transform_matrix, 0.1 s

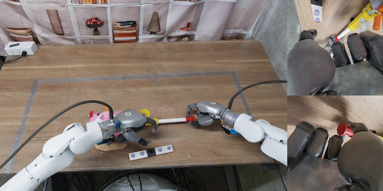R 476 -243 26, -3 51 -86, -100 -1 3, 17, tips -45 -150 231, -44 -176 231, -14 -138 140, 5 -143 133, 21 -150 124. L 374 -61 101, -22 -44 -87, 89 -45 1, 33, tips -67 147 221, -66 190 221, -32 150 130, -10 154 129, 2 168 110. Camera 34 -9 875, 57 -4 -82, -7 -100 0
right matrix: -0.007 -1.000 -0.030 0.476 -0.860 -0.009 0.510 -0.243 -0.510 0.030 -0.860 0.026; gripper: 0.017; thumb: -0.045 -0.150 0.231; index: -0.044 -0.176 0.231; middle: -0.014 -0.138 0.140; ring: 0.005 -0.143 0.133; little: 0.021 -0.150 0.124
left matrix: 0.392 0.894 -0.217 0.374 0.776 -0.448 -0.444 -0.061 -0.494 0.006 -0.870 0.101; gripper: 0.033; thumb: -0.067 0.147 0.221; index: -0.066 0.190 0.221; middle: -0.032 0.150 0.130; ring: -0.010 0.154 0.129; little: 0.002 0.168 0.110

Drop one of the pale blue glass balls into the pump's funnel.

right matrix: -0.007 -1.000 -0.031 0.476 -0.861 -0.009 0.509 -0.243 -0.509 0.030 -0.860 0.026; gripper: 0.000
left matrix: 0.401 0.887 -0.230 0.368 0.765 -0.462 -0.448 -0.070 -0.503 0.003 -0.864 0.085; gripper: 0.032
